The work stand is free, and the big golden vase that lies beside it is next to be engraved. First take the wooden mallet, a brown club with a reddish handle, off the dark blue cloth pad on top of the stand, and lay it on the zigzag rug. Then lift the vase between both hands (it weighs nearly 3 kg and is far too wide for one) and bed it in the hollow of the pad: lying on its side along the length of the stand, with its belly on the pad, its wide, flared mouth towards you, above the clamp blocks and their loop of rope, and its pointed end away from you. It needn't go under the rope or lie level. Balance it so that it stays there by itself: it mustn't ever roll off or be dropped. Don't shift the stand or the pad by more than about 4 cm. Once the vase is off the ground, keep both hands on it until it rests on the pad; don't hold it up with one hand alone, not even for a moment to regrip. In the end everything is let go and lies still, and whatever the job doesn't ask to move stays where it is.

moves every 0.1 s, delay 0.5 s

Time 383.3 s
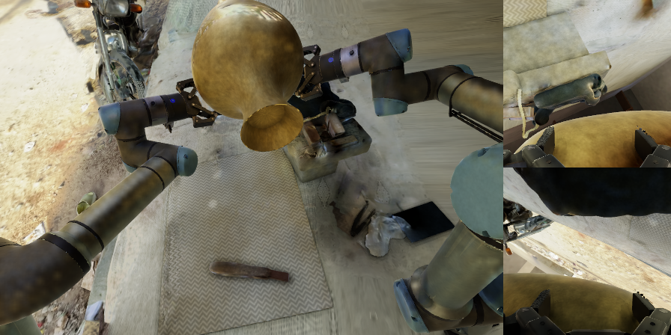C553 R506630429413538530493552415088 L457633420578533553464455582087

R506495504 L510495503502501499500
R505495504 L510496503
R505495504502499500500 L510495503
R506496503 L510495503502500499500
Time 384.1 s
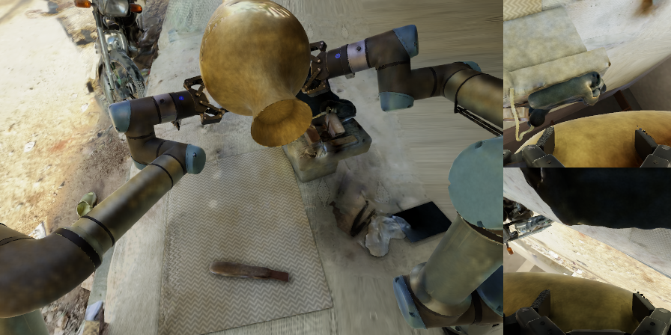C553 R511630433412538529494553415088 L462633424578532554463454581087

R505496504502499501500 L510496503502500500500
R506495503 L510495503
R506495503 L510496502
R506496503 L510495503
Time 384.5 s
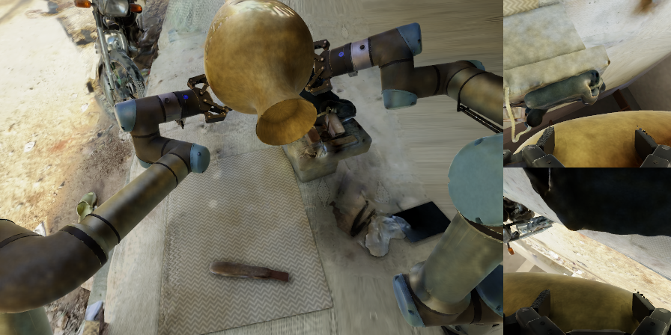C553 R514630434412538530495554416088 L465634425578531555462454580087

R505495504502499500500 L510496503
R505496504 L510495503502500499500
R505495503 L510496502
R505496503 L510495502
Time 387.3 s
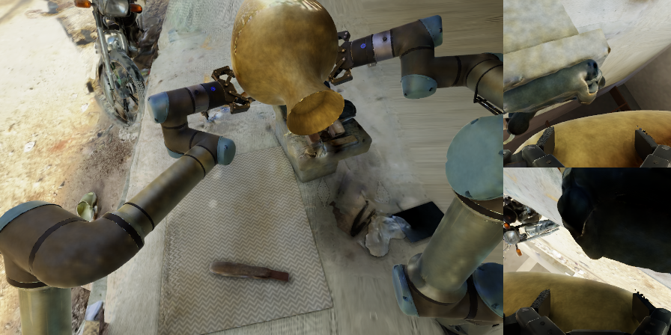C553 R531632445412536530496557418088 L482636436577529557462450578087

R506496502 L510494502
R505497502 L509495501
R505496503 L509495502
R505496503 L509495502
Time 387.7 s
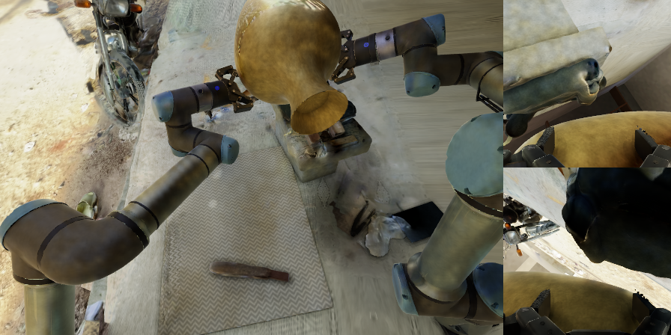C553 R534632447412537530496558419088 L485637437577528557461450577087

R505496503 L510495502
R505497502 L509495501
R505497502 L509495501
R505497502502500501500 L510496501
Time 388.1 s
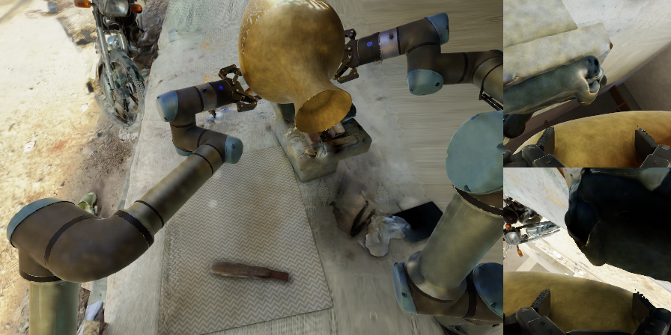C553 R536633448412537530496558419088 L487637439577528557461449577087

R505496502 L509495502
R503496501 L507495501
R503497501 L507494500
R502497501 L507494500
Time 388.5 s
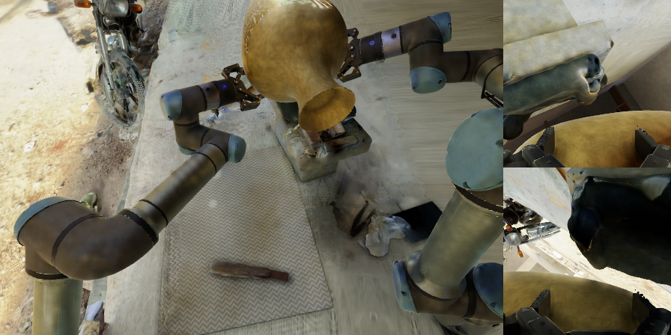C553 R538633449412537530496558419088 L490638440577528557461449577087

R503496501 L507494500
R502496501 L506494500502501499500
R502496501 L506494500
R502496501 L506494500
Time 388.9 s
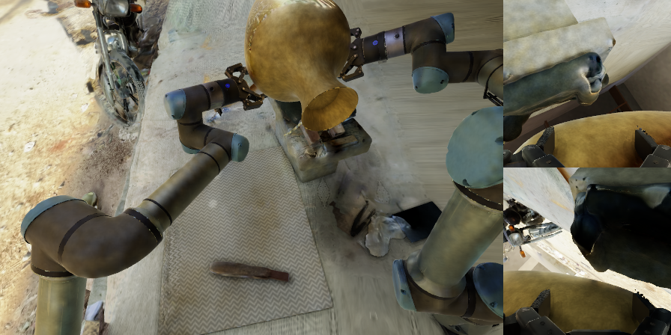C553 R541633450412536531496559419088 L492638441577528557461449577087

R502496500 L506494499
R501496500 L505494499
R501496501 L505494500
R501496501 L505494500
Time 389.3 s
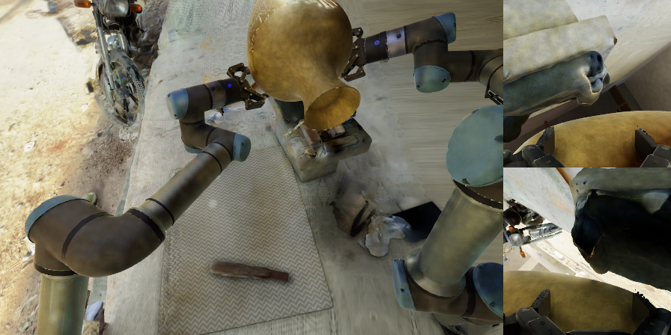C553 R542634451412536531496559419088 L493639442577528557461449577087

R501496501 L505494499
R501496500 L505494499
R501495500 L505494499
R501495500 L505494499
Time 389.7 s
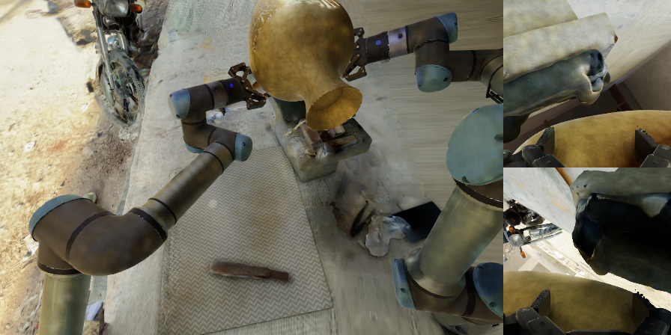C553 R543634451412536531496559419088 L494639442577527557461449577087

R500495500 L504494499
R501495500 L505495499
R501496500 L505495500
R501496500 L505495500
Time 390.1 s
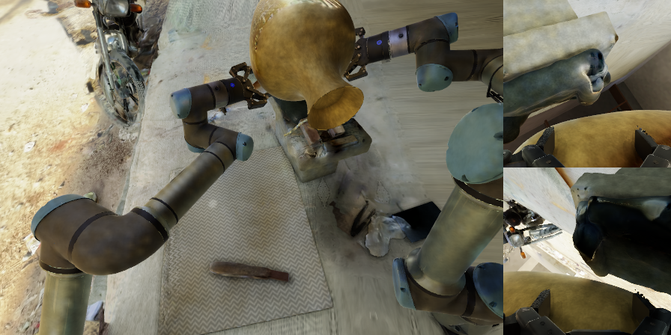C553 R544635451412536531496559419088 L495639442577527557461449577087

R500495501 L504494499
R500495500 L504493498
R499495500 L503493498
R499495499 L503493498
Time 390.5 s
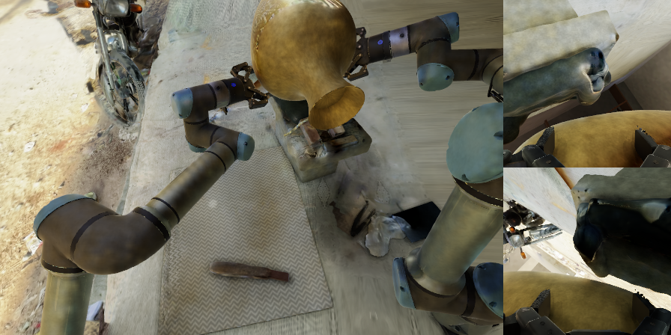C553 R545635452412536531496559419088 L496639443578527557462449577087

R498495499 L502493498
R498495499 L502493498
R498495499 L502494498
R498495499 L502494498
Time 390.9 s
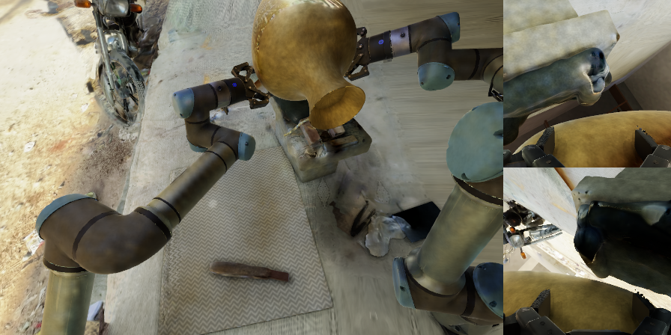C553 R545635452412536531496559419088 L497639443577527557461449577087

R498495499 L502494498
R498495499 L502494498
R498495499 L502494498
R498495499 L502494498
R498495499 L502494498
R498495499 L502494498
R498496499 L502495498
R498497499 L502496498
R498499499 L502498498
R498501500501499501500 L502500498501500500500
R498502500 L501501498
R498502500 L501501498
R498501499502499500500 L501499498502500500500
R498502500 L501500498
R498502500 L501501498
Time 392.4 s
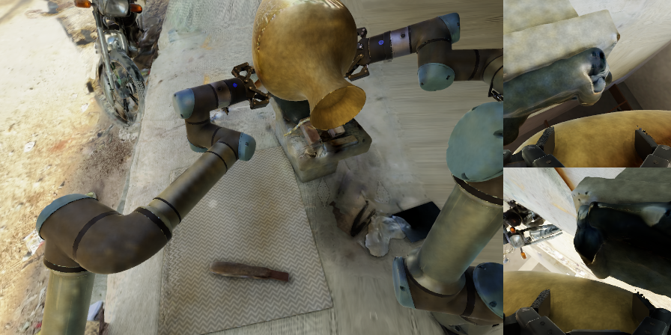C553 R546635452412536531496559419088 L497640443577527557461449577087

R498503500 L502500498502500499500
R498502499501499501500 L502500498
R498502500 L502501499
R497502500 L502500498
